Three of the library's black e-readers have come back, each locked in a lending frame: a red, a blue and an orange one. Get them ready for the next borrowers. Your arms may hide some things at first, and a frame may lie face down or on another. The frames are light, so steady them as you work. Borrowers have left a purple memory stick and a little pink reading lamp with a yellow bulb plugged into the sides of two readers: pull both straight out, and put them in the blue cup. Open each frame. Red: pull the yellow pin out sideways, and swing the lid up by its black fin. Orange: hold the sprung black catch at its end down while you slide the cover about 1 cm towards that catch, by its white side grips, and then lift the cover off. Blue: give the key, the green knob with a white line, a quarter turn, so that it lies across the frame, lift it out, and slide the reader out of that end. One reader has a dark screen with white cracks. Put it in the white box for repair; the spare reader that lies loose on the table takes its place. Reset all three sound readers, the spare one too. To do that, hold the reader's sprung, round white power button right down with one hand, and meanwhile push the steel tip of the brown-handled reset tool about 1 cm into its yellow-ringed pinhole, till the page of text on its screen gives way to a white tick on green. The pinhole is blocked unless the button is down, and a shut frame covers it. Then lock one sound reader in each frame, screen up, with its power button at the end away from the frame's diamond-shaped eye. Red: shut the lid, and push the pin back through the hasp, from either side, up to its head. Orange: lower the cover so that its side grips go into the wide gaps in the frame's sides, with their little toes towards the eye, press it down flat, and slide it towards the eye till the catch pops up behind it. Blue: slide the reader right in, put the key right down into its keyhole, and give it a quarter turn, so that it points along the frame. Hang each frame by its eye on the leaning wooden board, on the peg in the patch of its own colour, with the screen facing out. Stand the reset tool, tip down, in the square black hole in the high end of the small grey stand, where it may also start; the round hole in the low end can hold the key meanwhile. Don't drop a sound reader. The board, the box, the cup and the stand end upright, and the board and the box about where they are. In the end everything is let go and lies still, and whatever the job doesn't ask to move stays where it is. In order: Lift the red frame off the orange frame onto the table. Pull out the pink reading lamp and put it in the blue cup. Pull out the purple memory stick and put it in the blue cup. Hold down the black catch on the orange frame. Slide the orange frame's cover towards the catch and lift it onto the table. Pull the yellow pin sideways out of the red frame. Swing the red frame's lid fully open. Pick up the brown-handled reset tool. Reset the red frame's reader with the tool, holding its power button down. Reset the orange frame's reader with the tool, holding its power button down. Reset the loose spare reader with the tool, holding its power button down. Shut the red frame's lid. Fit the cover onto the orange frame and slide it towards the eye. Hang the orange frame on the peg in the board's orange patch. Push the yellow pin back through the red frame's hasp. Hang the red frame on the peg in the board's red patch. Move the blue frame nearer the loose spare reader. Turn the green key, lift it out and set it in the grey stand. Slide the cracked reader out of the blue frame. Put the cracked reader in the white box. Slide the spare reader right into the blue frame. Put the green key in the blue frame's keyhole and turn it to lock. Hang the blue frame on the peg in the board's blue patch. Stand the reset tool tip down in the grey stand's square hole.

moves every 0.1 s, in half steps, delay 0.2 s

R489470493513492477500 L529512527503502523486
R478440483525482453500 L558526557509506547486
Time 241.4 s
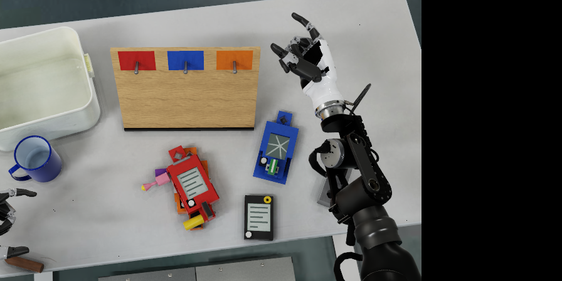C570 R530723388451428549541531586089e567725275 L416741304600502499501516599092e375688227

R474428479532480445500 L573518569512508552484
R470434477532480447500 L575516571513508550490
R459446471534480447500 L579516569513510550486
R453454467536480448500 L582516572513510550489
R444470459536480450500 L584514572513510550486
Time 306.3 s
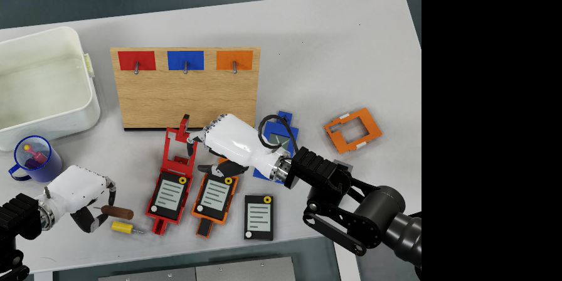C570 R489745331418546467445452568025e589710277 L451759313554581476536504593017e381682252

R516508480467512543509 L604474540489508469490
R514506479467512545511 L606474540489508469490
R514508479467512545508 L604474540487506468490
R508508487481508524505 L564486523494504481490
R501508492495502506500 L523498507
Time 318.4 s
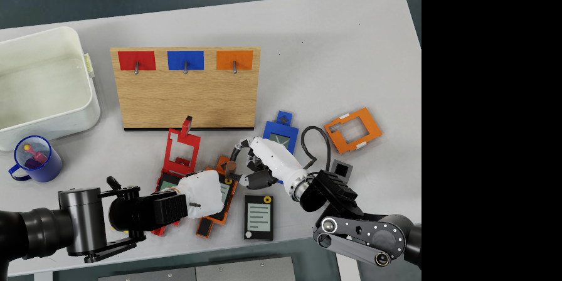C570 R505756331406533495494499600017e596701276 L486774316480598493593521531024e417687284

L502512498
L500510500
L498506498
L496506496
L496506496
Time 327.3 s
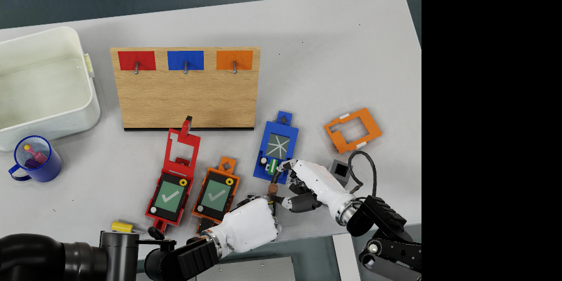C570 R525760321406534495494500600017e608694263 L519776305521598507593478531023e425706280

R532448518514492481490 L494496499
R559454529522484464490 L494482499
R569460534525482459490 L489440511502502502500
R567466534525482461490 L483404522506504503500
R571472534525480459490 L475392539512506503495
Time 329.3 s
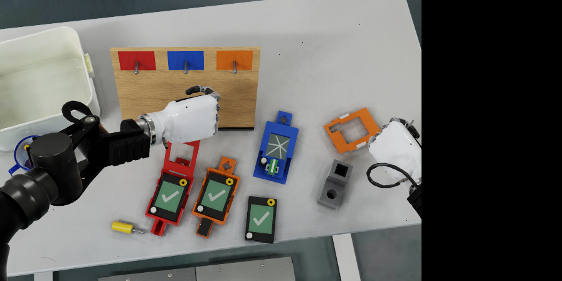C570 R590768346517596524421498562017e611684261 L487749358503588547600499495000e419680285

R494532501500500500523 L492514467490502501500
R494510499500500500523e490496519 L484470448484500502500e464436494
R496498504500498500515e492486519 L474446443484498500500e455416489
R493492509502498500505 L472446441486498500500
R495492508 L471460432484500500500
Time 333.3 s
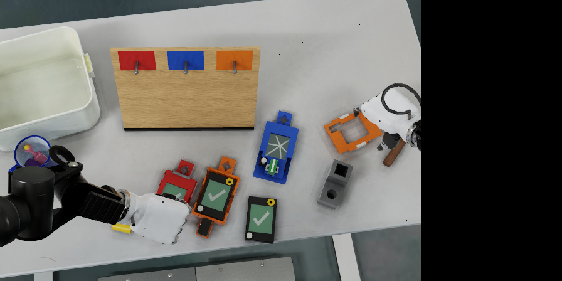C570 R577772357460590480449496586077e597688279 L468771307484599505592517463023e411672281

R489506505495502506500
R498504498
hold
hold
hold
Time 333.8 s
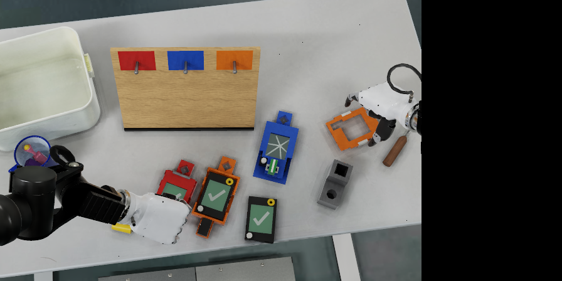C570 R573772360447581474456500590084e589695284 L468770307484599506591517463023e412671282

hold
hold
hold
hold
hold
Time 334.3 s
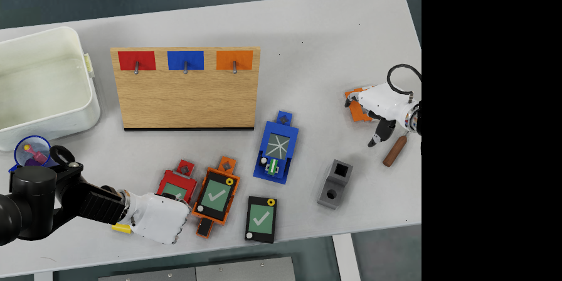C570 R573772360447581474456500590084e589695284 L469770307484599506591517463023e412671282

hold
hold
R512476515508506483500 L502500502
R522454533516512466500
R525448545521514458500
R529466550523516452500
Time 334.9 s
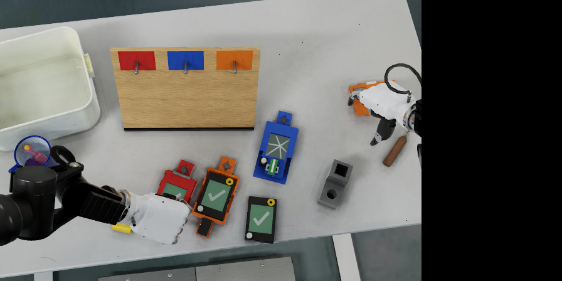C570 R575771362454586479459501591085e591692283 L469770307484599505592517463023e412671282

R525490549523514452500
R521508549521514452500
R515534542519512456500
R512552540517512460500
R502542516507506477500
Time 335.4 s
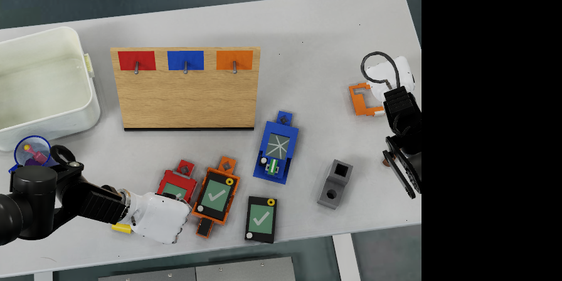C570 R585766375494600503474495596085e589687286 L469770307484599506591517463023e412671282

R488520501
hold
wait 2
R502512502 L500508500
R500522502 L500514500
R498526498 L498516498
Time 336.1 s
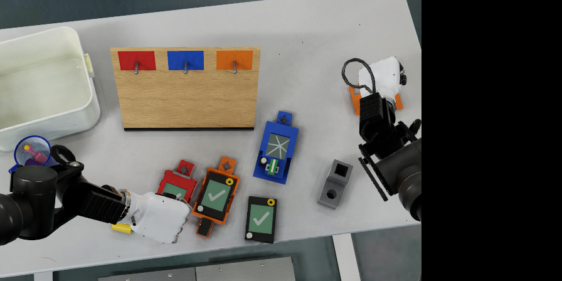C570 R586772379509599508477494597085e580695289 L469770307484599506592517463023e413671282

R498520498 L498514498
R498516500 L498512498
R498514500 L498512500
R498510500 L498508500
R498510500 L500508498
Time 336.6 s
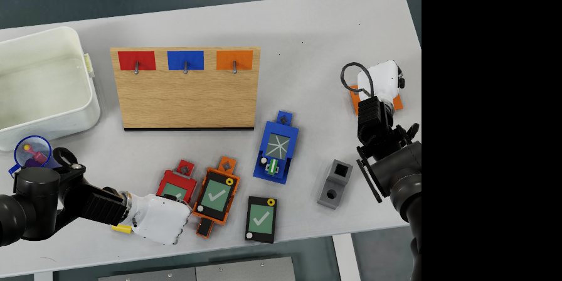C570 R587777379509599508477494597085e577699289 L469773307484599506592517463023e413673282

R498512502 L500508500
R496514500 L498510500
R496508500500500502473 L498508500500502502474
R496502500500500502473 L498504498500502502474
R498500500500500500488 L498502498500500500493
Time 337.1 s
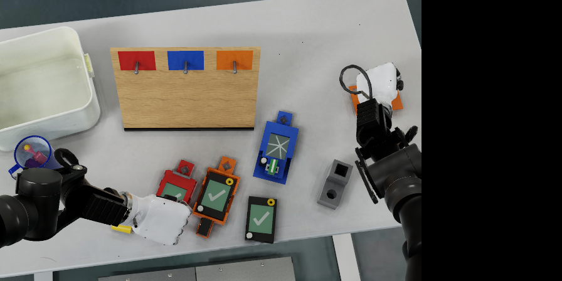C570 R587779379509599508477494597080e575702289 L469775307484599506591517463016e414674283

R498500500500500500488 L498502498500500500493
R500500500500500500488 L498502498500500500493
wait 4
R484500478500498500490 L498500500500492502493
R467500456500496500490 L498500500500484502493
R465500450498492502490 L498500502500482500493
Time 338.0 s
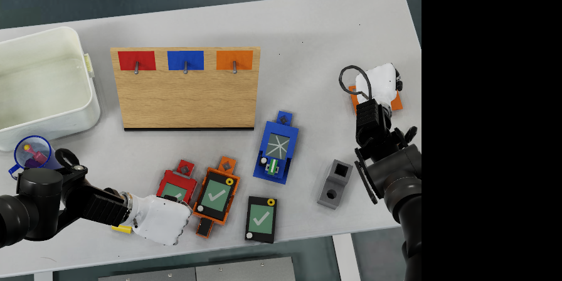C570 R586780378509599509477494597075e576701289 L469775307484599506592517464010e414674283

R473498457498494502490 L498500504500484500493
R480498466500496500490 L498500504500486500493
R490500481 L498500502500492500493
R494500485 L498500502500494500493
R490498483 L498500504500494502493e508490503
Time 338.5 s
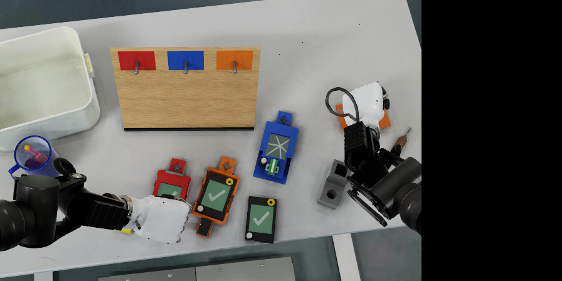C570 R579780368508599509473494596075e584695287 L469775307484599503596517476010e412674282

R488498485500496500490 L500500502500494502493e510488503
R493500487 L500498502502496502493
R497498490 L500500502500496500493
R495498491 L500500504500496500493
R495498491 L500500504500494500493
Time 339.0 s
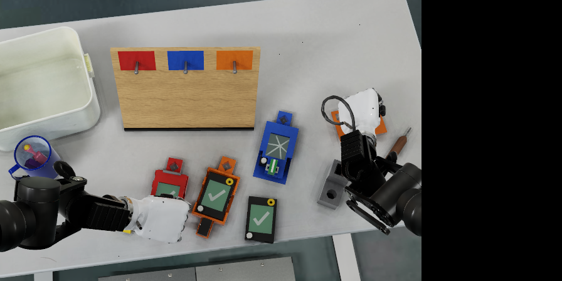C570 R576780364507599509471494596075e586694286 L469775307483599502596517480010e413672282

R495500491 L498500504
R497500492 L498500504
R500500496500498498518 L498498504502496500523e508492503
R502498498500498498518 L498498504502496500523e508492503
R502498500500500500510 L500498502500500502514
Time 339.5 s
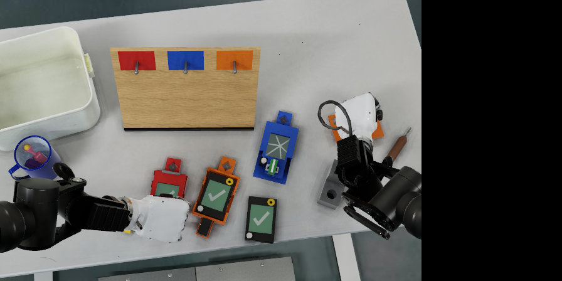C570 R574780362508599509471494595076e587694286 L469775307483599502597517483011e413672282

L506496503
hold
hold
hold
hold
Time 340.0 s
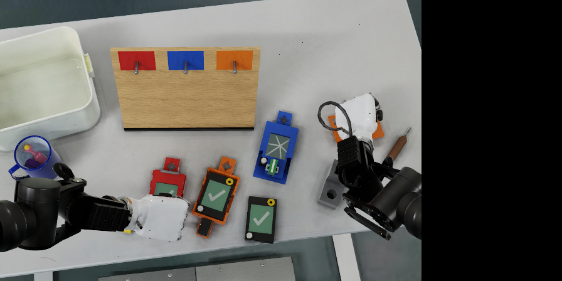C570 R575780362508599509470494595084e587693286 L469775307483598502597517483023e414671282

hold
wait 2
R500498500492500519500 L500486500
R498496500485500541500 L500470500
R504490502485502545500 L500462502
R510490501485504545500 L500460504
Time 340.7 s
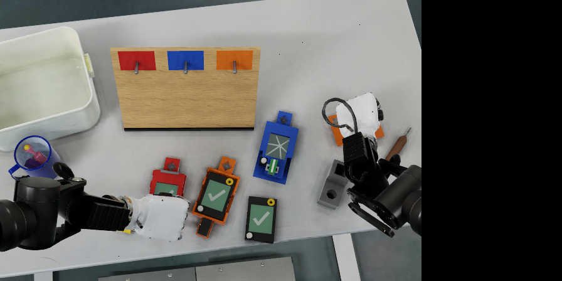C570 R574780362497600504470495595084e589693285 L469773307483598501597517483023e414670282

R510494499483504544500 L498476502
R510496499483504542500 L498492502
R508496501483504542500
R506498499483502544500
R502504498491502525500
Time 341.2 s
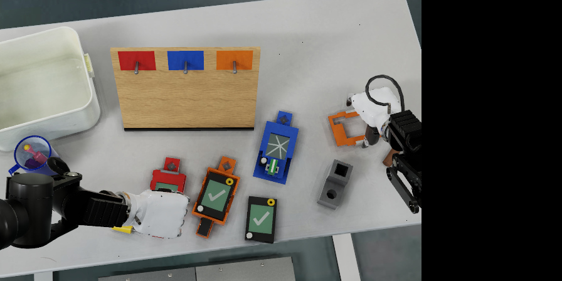C570 R574777362452587489474498597084e593692281 L469768307483599502597517483023e412666281

R502508498497502506500
R494504497
R496504498
R496504498
R496504498
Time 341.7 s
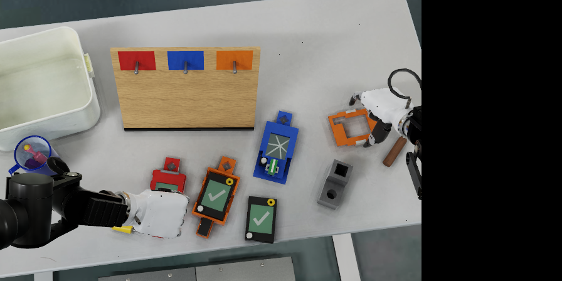C570 R574777362443581486475499597084e592696282 L469768307483598502597517484023e412666281

hold
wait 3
R498504500
R498508498500504498500
R496512498
R496512498
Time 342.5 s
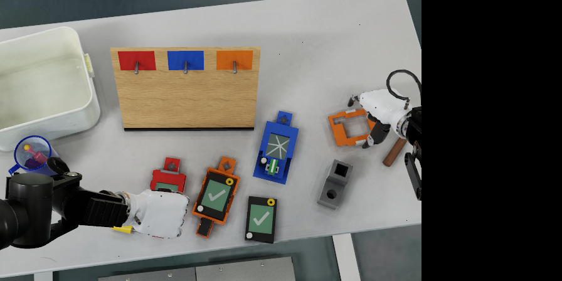C570 R574778362443581486476499597085e592696282 L469768307483598502597517483023e412666281

R498510500
R498504500500500500473
R500500502500500502473
R500498502500500500488
R500500500500500500488
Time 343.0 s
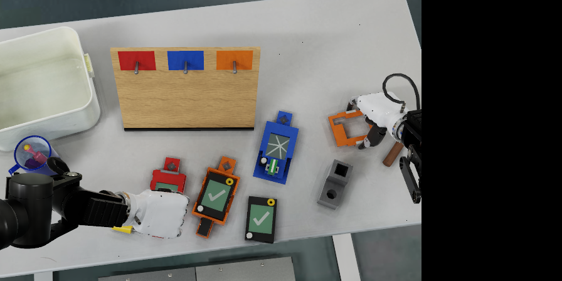C570 R573780361443581486477500597075e591697282 L469768307483598502597517483023e412666281

R500500500500498500488
hold
hold
hold
hold
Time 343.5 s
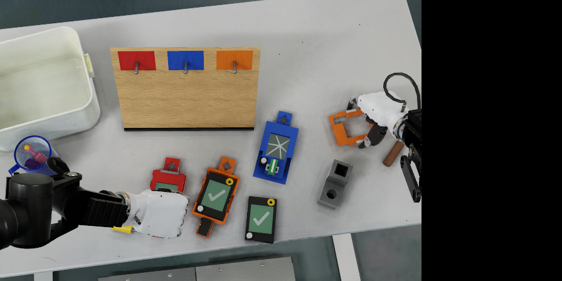C570 R573780362442581486476500597075e591697282 L469768307483598502597517483023e413666281

R496478498 L539500496522492500496
R492456497 L580500491542482501500
R469436486502488500490 L597514475544484501500
R445430472502476500490 L592536472542484503500
R430430464502472500490 L558532470520494500500
R426432461502470500490 L525518473
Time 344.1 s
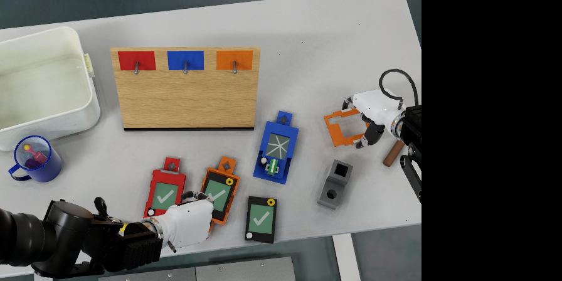C570 R567772358444581482470500595075e595690280 L483769309479593529598521504023e419669284

R416446456502468502490 L502504496
R413460454502466500490 Le490508499
R407478449500464500490 Le488510499
R401486449500462500490 L496502502
R396496444500460500490
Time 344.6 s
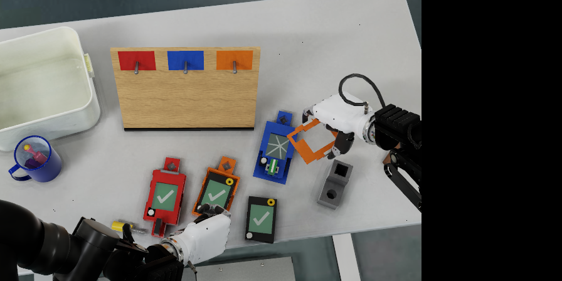C570 R546759347451581467444500583075e598681279 L488772305479592533598520505023e425676286

R392498444500460502490
R395510446500462502490
R397518446500462500490
R403534449500464500490
R407544451500466502490
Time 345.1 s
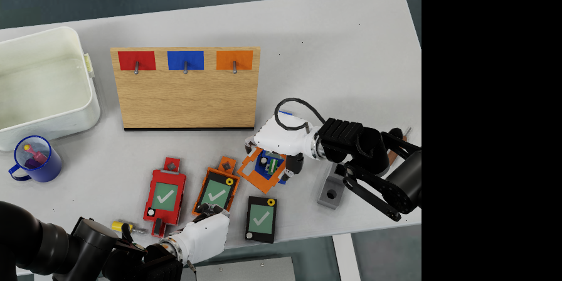C570 R518761331468581451417501556075e589683285 L488772305479592533598520506023e424676286

R413558452500468502490e439550525
R413566450500468502490
R445540468498482502490
R481512488
hold
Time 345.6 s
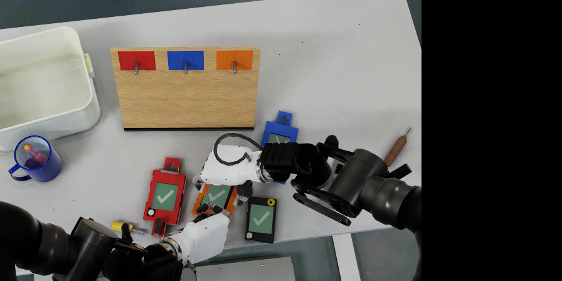C570 R499772321480581445406499533075e577691291 L488772305479592533598520506023e424676286

hold
hold
L500510500
L500516500
L502518496
L502514496
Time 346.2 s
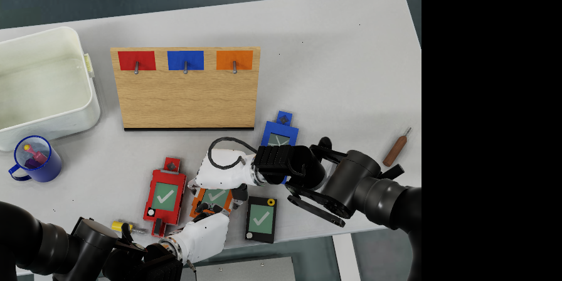C570 R498773321481581444405500532075e575692292 L488773306479592533598521506023e424677286

L502512498
L502512498
L502512498
L502512498
L502506496
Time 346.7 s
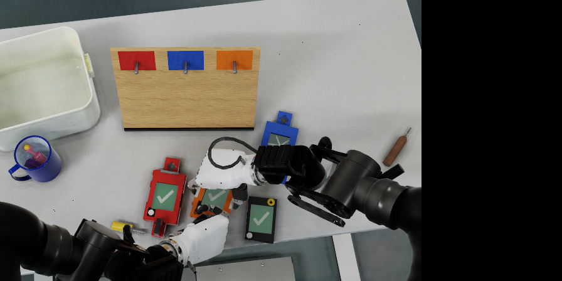C570 R498773321481581444405500532075e575692292 L488777306479592533598521506023e425680286

L498504496
L498504496
L498504496
L499504494
L499504494
L498504496
L498504496
R498506502 L499504494
R498512502500496498490 L499504494
R498512500 L498504496
R500512500 L498504496
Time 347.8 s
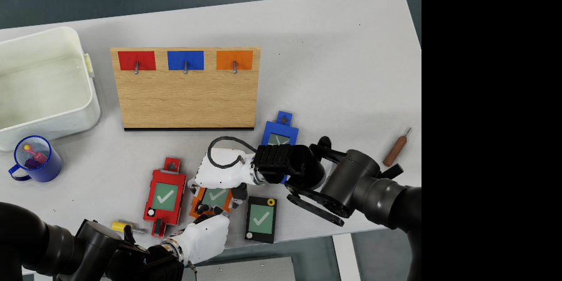C570 R498773321481581444405500531075e575693292 L488777306479592533598520506023e425681286

R502516500 L499504494
R502514498 L499504494
R500514496 L498504496
R500516498 L498504496
R502512498 L499504494
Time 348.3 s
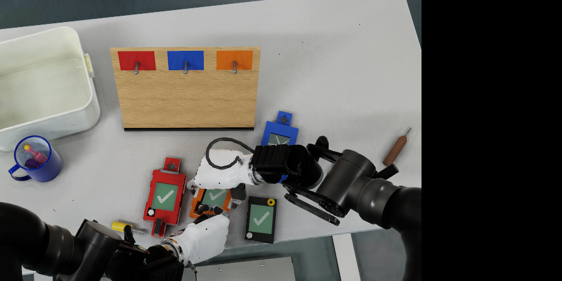C570 R498776322482581444405500530075e573694292 L488777306479592533598520506023e425681286

R502514496 L499504494
R502516498 L498504496
R502514496 L498504496
R500508496 L499504494
R500500500 L499504494
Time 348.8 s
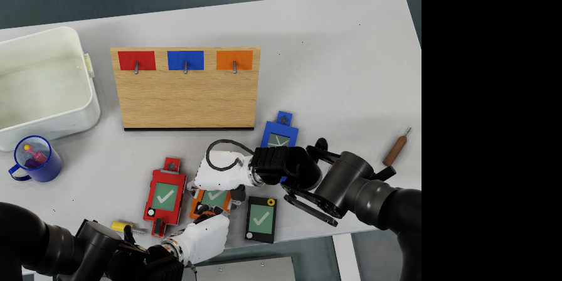C570 R498778322482581444405500530075e572696292 L488777306479592533598520506023e425681286

L498504496
L498504496
L499504494
L499504494
R503500506 L498504496
R505500511 L498504496
R503500508 L499504494
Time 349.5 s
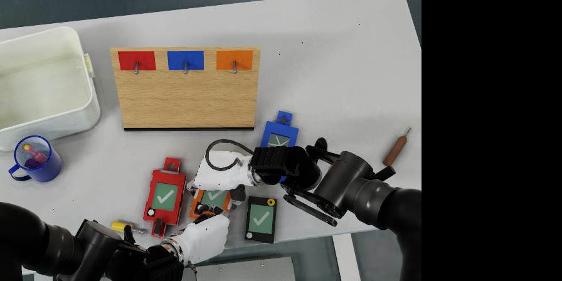C570 R498778322482581444405500530075e572696292 L488777306479592533598520506023e425681286

R503502508 L499504494
R503502510 L498504496
R505500513 L498504496
R505500513 L499504494
R505500513 L499504494
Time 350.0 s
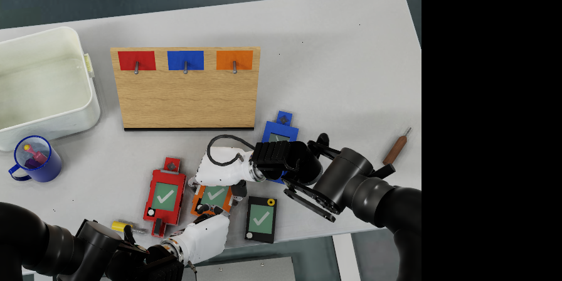C570 R499778324483581443405501530075e571696292 L488777306479592534598520506023e425681286

R505498513 L499504494
R505498513 L499504494
R503498510 L499504494
R503498508 L499506494
R503498508 L499504494
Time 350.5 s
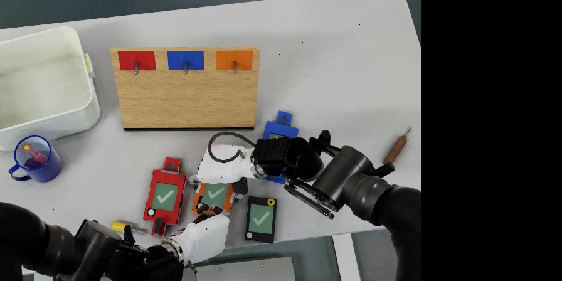C570 R499779325483580443404501530075e570696292 L488777306479592534598520506023e425680286

R503498506 L499504494
R501498506 L499504494
R501498506 L499504494
R501498506 L499504494
R502498504 L499492494
R502498504 L499480494
L488454497493490493500
R498500496 L478432502490476485500
R498482498502498502490 L463442508486468478500
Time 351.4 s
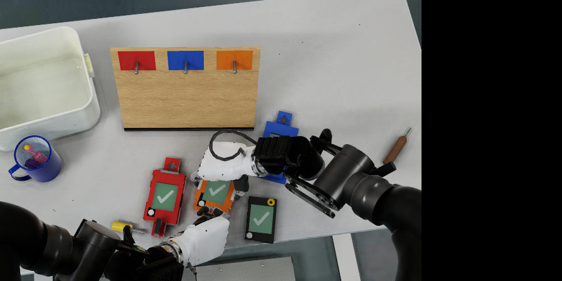C570 R500778326483581444405501531075e571696292 L488774305479593531598520506023e423679286

R500462500504498500490 L454460513485464476500
R506452519525494497490 L448472514481458476500e412508458
R511454529541490493490 L446478512481456474500e413516452
R512454534547488491490 L431494508475450471500
R514454536551486492490 L432492512474446467500
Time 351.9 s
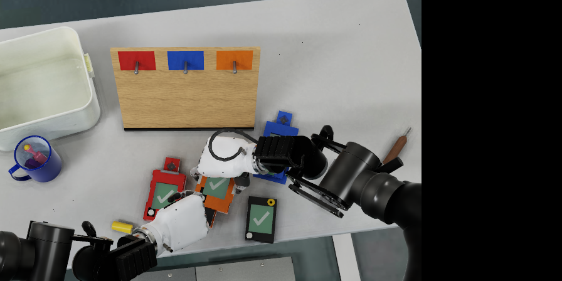C570 R500771329486588454404498527075e574691292 L479763305492599511594503534023e406675279

R514454536553486492490 L426498514474444465505
R514456536553486492490 L426502512474442465505
R514456536553486492490 L426510512473444469500
R514458534551488490490 L432516510475450471500
R514458534551488490490 L441524509479456475500e469524456
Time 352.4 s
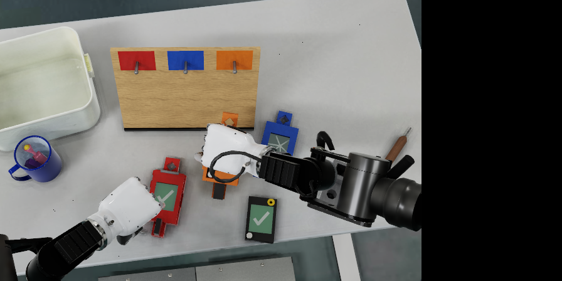C570 R503760340496600501401496513075e580682291 L464762307524596489566492574023e390678265

R514458536553486492490 L447530510482460478500e476526463
R514464540549488491490 L443550504479458475500
R513468542545490491490e483478506 L441556505479456473500
R509488549529494495490e468482515 L464536502487474487500
R498504554514496498490 L486514500496492498500
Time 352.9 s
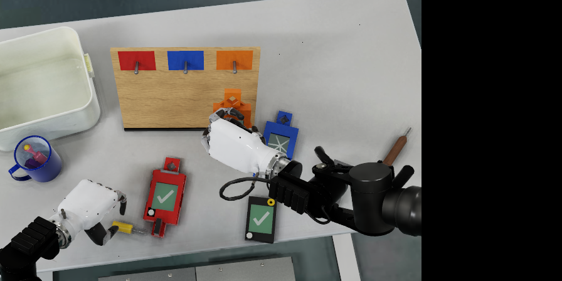C570 R508748352502586551400502500075e581678290 L449771310555582486527498596023e383683256

R496506534 L500498504
R499508506
R498506496 L500498504
R500506498 L500498504
R500504498
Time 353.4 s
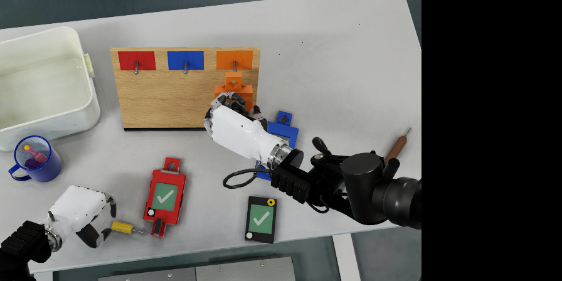C570 R508748359502583556400503499075e577677292 L447773310556581486524500597023e383685255

R500504498
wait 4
R502502504496500502490
R505502511
R505498513496500502490
R501500512e475482507
R498502514e467480510
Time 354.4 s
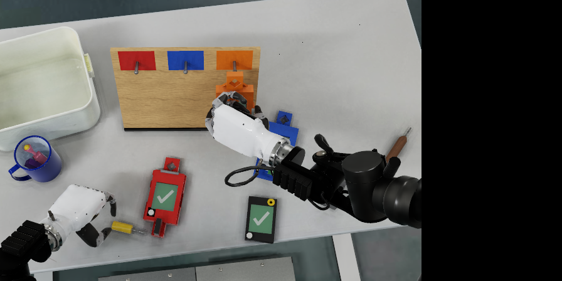C570 R508749360501584554400503498075e577677292 L447773310557581487523499597023e383685255

R494496513
R494496513
R500502514
R501502510e475490505
R501504510e471488507
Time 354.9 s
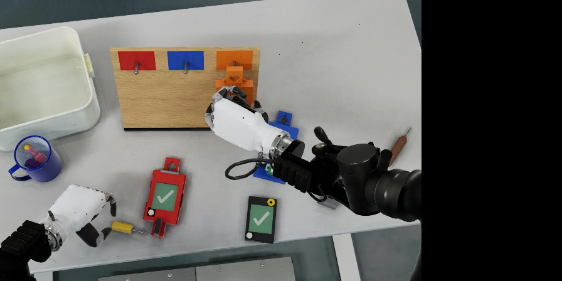C570 R508750363501584554400502498075e572675294 L447773310557581487523499597023e383685255

R496498514
R497500512
R499502510
R501506512
R501504510e481498504
